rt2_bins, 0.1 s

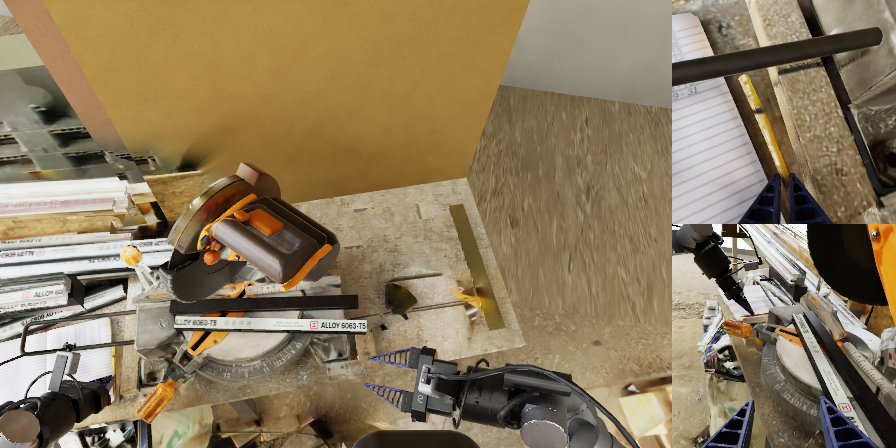R 292 0 277, 25 95 -18, 96 -22 14, 43. L 343 561 38, 64 -24 -73, -16 -97 18, 8. Camera 67 56 1196, 50 0 -87, -1 -100 -1

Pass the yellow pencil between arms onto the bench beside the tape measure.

0 128 128 128 128 128 128 152 126 128 129 128 128 128 247
